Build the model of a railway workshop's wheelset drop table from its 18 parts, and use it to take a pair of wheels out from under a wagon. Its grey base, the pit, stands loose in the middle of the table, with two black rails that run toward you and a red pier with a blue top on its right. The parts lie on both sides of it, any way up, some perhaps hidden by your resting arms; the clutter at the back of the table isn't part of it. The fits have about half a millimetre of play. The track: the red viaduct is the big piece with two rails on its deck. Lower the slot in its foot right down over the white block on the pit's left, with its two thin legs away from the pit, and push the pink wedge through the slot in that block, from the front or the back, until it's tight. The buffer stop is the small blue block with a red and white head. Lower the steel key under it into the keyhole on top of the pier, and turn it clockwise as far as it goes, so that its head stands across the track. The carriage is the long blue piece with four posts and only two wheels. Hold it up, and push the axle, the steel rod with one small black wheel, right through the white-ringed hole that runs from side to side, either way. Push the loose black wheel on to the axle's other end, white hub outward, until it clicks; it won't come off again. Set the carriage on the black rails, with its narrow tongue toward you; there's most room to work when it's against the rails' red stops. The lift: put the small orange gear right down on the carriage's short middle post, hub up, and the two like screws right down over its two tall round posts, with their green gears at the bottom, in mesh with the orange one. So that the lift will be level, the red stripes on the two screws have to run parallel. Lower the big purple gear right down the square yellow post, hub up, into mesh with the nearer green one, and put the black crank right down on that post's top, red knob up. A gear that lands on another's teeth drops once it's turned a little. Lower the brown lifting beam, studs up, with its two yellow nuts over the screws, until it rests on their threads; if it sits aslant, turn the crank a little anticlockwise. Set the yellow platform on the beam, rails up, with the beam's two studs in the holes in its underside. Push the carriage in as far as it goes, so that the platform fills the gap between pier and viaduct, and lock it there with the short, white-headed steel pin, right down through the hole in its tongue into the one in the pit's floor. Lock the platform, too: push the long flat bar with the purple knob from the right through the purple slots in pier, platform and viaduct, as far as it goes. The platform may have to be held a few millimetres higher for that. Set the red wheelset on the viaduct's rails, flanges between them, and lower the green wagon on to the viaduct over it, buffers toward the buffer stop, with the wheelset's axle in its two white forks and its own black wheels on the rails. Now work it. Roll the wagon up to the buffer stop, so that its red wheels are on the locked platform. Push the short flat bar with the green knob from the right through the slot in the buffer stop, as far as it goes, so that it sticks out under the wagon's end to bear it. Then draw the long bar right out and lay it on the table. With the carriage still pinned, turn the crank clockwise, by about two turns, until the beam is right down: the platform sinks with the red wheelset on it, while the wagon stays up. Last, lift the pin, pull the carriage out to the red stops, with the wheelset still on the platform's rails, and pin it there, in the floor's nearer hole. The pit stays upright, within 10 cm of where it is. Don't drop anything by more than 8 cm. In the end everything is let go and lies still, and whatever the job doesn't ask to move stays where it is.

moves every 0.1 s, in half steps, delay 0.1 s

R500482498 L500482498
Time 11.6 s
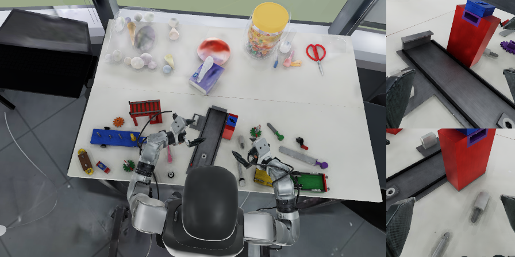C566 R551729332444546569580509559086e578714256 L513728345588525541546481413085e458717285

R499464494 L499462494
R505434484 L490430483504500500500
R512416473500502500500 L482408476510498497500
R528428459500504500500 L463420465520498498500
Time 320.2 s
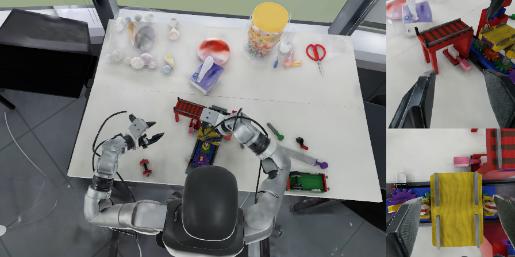C566 R518719342452586518534500594072e566683302 L477708338572537559563501422045e434699270

R530460499504510502484
R556436495507518505491
R572424491507524507500
R587424488507530507500
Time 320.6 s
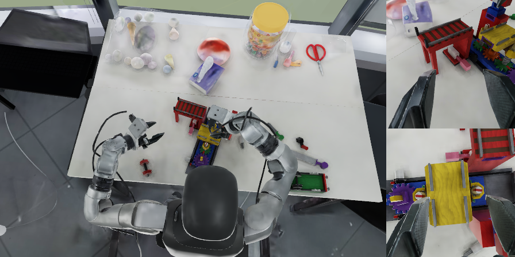C566 R526711342452584525543497590056e571680299 L477708338572537559563501422045e434699270

R591430486509532509500
R587448488509530509500
R577464489507526507500e546482450
R572472491505524508500e538482450
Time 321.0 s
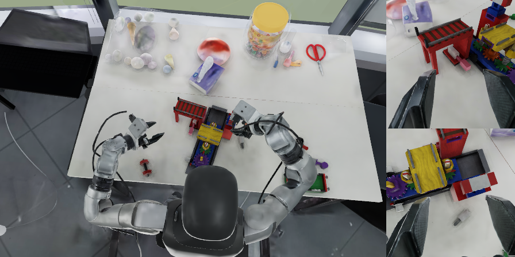C566 R543699340455580539560494580056e581676291 L477708338572537559563501422045e434699270

R572484491505524508500
R574492493507524509500
R576496495507526507500
R576498497509526507500
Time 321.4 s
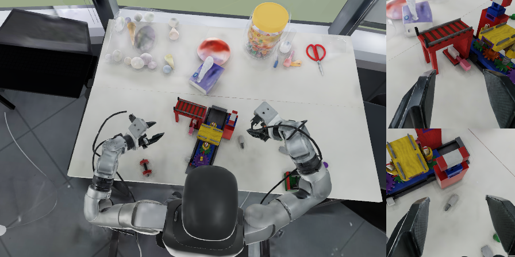C566 R557696338460577549572494569056e587674282 L477708338572537559563501422045e434699270

R576506497511526507500
R580512497511526507500e520500436
R576516499511526507500e516498438
R572520501513524509500
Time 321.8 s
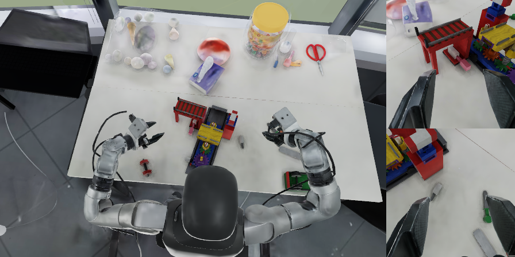C566 R571699336466574558583494556056e591676271 L477708338572537559563501422045e434699270

R568528502513524509500
R570526502515524507500
R571524504514524505500
R571528504514524505500
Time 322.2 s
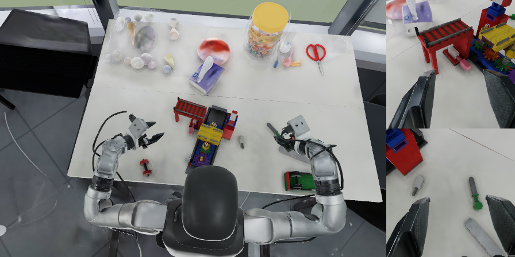C566 R583706335472571565590496543056e593678262 L477708338572537559563501422045e434699270

R571536504512524503500
R572544501510524501500
R572548497508522499500
R572556495506522499500
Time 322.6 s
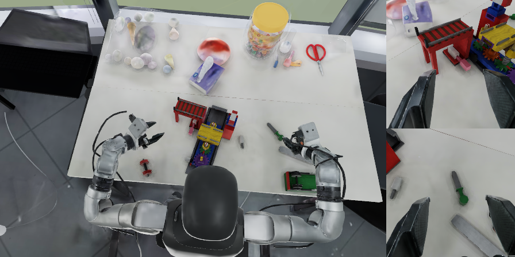C566 R593714335478565573595498531056e593684259 L477708338572537559563501422045e434699270

R570560494506520499500
R566566492504520500500
R561572488502518500500
R553568487500516500500
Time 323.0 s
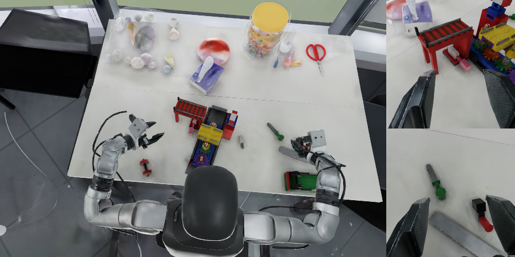C566 R604723335486561578598499518056e592691258 L477708338572537559563501422045e434699270

R545558488500512498500
R537548489500510498500
R527538489498508498500
R520532494
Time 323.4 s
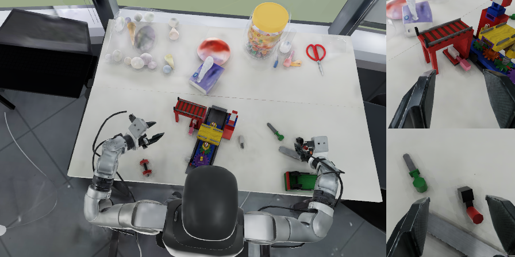C566 R611732334491559580599500510056e590696259 L477708338572537559563501422045e434699270

R512530499
R510530499498502498500
R510528497
R510526497
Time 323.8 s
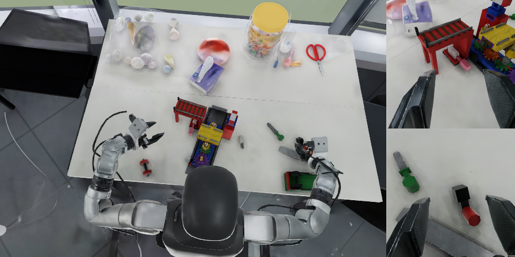C566 R612736336493558581600501508056e589698262 L477708338572537559563501422045e434699270

R508524499
R508526497
R505522493496502496500
R505518491
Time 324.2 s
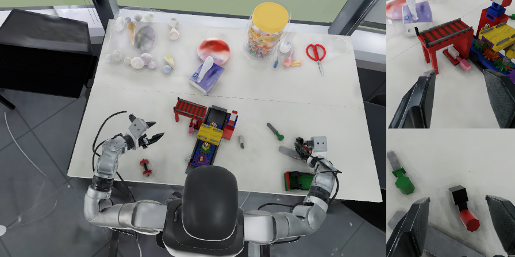C566 R613738337493558581600501508056e588699264 L477708338572537559563501422045e434699270

R501512490
R501510492
R501510492
R503510490
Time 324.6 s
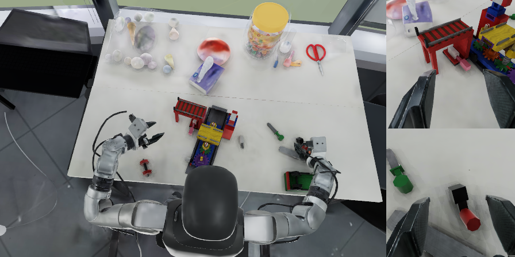C566 R613739337494558581600500507056e588699264 L477708338572537559563501422045e434699270

R503508492
R501506494
hold
hold
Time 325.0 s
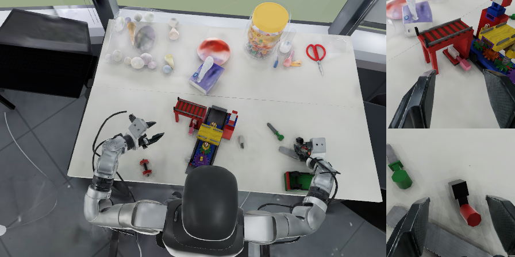C566 R613740336494559580600500507056e588699264 L477708338572537559563501422045e434699270

hold
hold
R501508510498498500500
R502514520
R501516516
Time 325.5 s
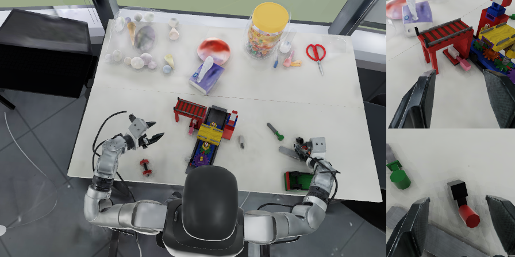C566 R614740338494559580600499508056e588699265 L477708338572537559563501422045e434699270

R499522510
R497518510
R497516514
R497516512
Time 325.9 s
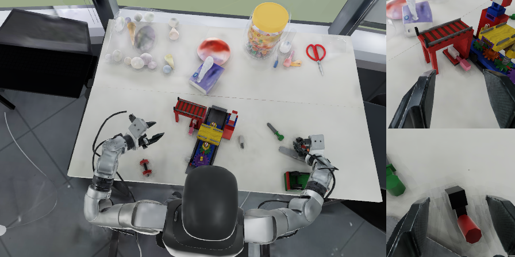C566 R614742340494560580600499508056e587700270 L477708338572537559563501422045e434699270

R497514508
R495514509
R495512512
R493510511
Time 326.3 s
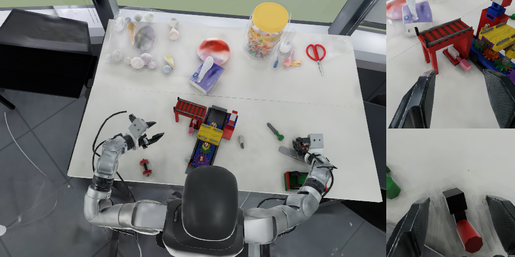C566 R614744342495560580600499508056e585700273 L477708338572537559563501422045e434699270

R496508504
R494508501
R494506503
R490504505
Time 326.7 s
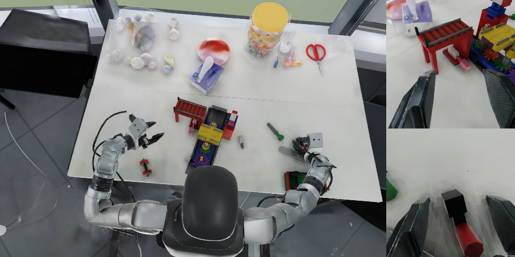C566 R615745342495560580600499507056e585700275 L477708338572537559563501422045e434699270

R492502505
R494502503
R496500502
hold
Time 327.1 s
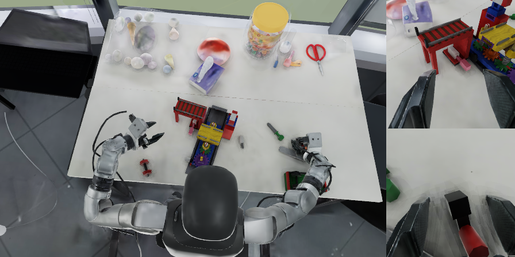C566 R614745343494560580600499508056e584700276 L477708338572537559563501422045e434699270

hold
R498500500500500502460
R500500500498500502460
R500500500498500500465
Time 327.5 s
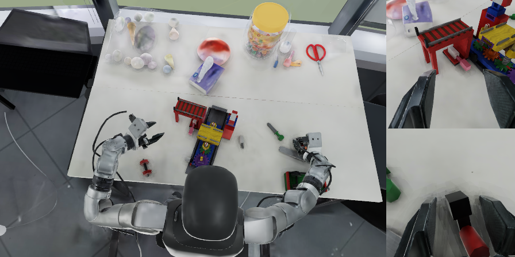C566 R614745343494560580600500508033e584700276 L477708338572537559563501422045e434699270

R500502498498502500484
R500504498500500500491
R500504498500500500491
R502486496500502500491
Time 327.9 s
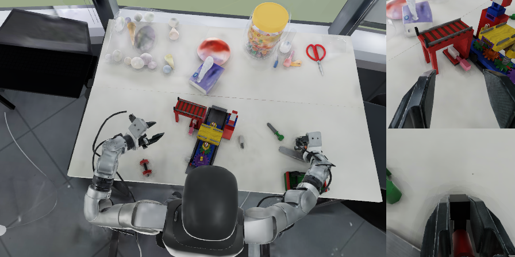C566 R613745343493560580600500509017e585700276 L477708338572537559563501422045e434699270

R500470498
R496450500
R497432510
R497448508
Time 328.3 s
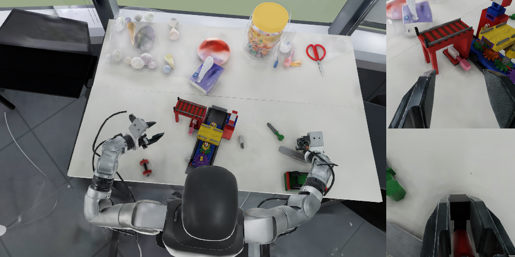C566 R614741342494562578600499508017e586699272 L477708338572537559563501422045e434699270

R497472506
R500488504
R504488504
R506488503
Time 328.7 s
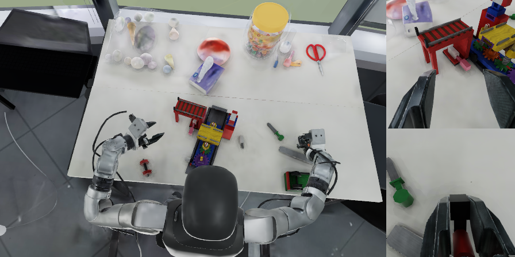C566 R613737342493562578600500509017e588697271 L477708338572537559563501422045e434699270

R506488503
R504490504
R502492504
R502496502
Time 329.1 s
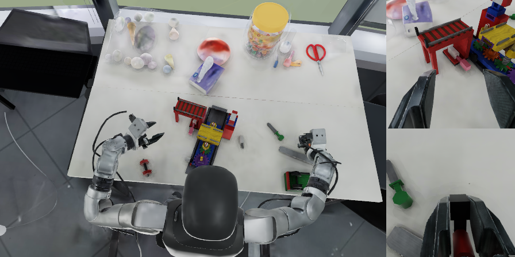C566 R613736343494561579600500508017e588697271 L477708338572537559563501422045e434699270

R500496502
hold
hold
hold
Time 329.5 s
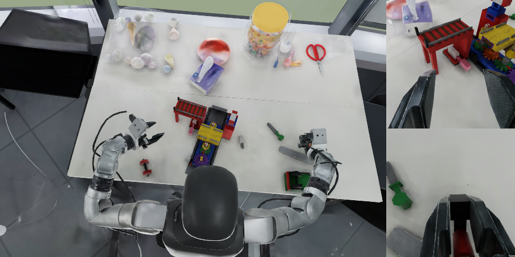C566 R613736343494560579600500508017e588697270 L477708338572537559563501422045e434699270

hold
R487496493502492496490
R474492484505488489490
R449484475508480483490
R431474474512476479490
R438470486514478483490
